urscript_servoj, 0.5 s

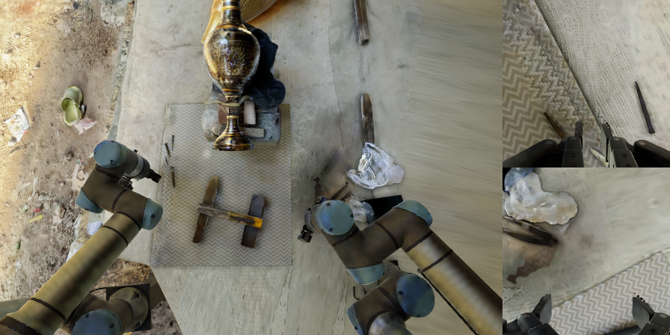R joints 117 -105 125 -109 -91 -27, 253 -200 192, -2 -2 -100, -82 58 0, 87. L joints 59 -81 118 -128 -91 5, 477 342 97, -1 -1 -100, 57 82 -1, 22. Camera 268 -10 1104, 19 -2 -98, -10 -99 0
servoj([2.0478, -1.8390, 2.1799, -1.9010, -1.5897, -0.4675]) # right
rq_move(1) # right
servoj([1.0378, -1.4056, 2.0606, -2.2267, -1.5905, 0.0861]) # left
rq_move(191) # left

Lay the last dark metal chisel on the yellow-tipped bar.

servoj([1.2232, -1.3087, 1.9875, -2.2460, -1.5863, -0.0475]) # left
